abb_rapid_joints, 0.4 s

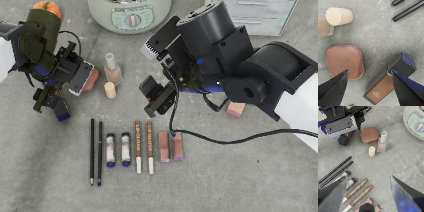R joints 41 89 86 -41 -6 -8, 327 -8 248, 44 54 -72, 77 -64 0, 56. L joints -13 110 87 -50 2 104, 416 202 78, 23 -9 -97, -87 44 -25, 57. Camera 21 -10 703, 48 0 -88, -1 -100 0
T_ROB_R: MoveAbsJ [41.2,89.3,85.9,-41.3,-6.3,-8.3], vmax, fine, tool0;
T_ROB_R: g_MoveTo 55.7;
T_ROB_L: MoveAbsJ [-12.9,110.4,86.5,-50.4,1.6,103.7], vmax, fine, tool0;
T_ROB_L: g_MoveTo 56.6;

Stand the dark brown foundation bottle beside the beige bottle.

T_ROB_R: g_MoveTo 56.8;
T_ROB_L: MoveAbsJ [-12.7,112.4,90.5,-56.3,-3.4,122.9], vmax, fine, tool0;
T_ROB_L: g_MoveTo 57.6;
